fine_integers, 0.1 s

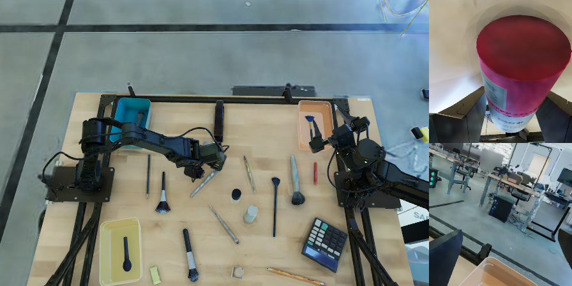R 190 -333 198, 94 35 -2, 34 -88 34, 80. L 139 68 22, 51 -22 -83, 40 92 0, 37. Camera -297 22 1046, 41 1 -91, 2 -100 0
19041,-33291,19830,-20973,-7764,-21938,7980,13908,6808,2183,5175,25036,-1619,3689

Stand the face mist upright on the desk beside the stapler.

19041,-33291,19830,-20993,-7794,-21926,7980,13906,6902,5480,5176,25037,-1615,0
